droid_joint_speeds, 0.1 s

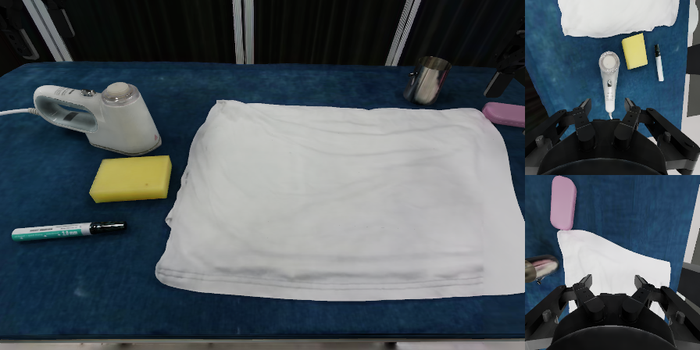R joints -4 1 -10 -148 0 148 30, 430 -361 118, 0 0 -100, -100 -1 0, 85. L joints 2 2 2 -135 0 137 59, 505 285 175, 0 0 -100, -99 17 0, 66. Camera 98 -21 338, 68 0 -73, 1 -100 1

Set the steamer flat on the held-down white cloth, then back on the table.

done
